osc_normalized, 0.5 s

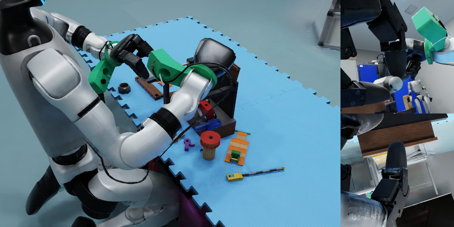R 352 -104 232, 40 55 -74, 59 46 66, 26, tips 6 69 126, 3 104 119, -42 46 51. L 247 -11 189, 42 -74 -53, 31 66 -68, 16, tips -4 -78 126, -5 -102 122, -46 -48 60. Camera -94 -681 655, 41 67 -62, 85 -53 0

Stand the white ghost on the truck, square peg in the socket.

[-0.248, 0.222, 0.080, -0.213, -0.294, 0.435, 0.30, 0.000, 0.000, 0.000, 0.000, 0.000, 0.000, 0.000, 0.000, 0.000, 0.000, 0.007, 0.086, -0.086, -0.023, 0.001, 1.00, 0.000, 0.000, 0.000, 0.000, 0.000, 0.000, 0.000, 0.000, 0.000]
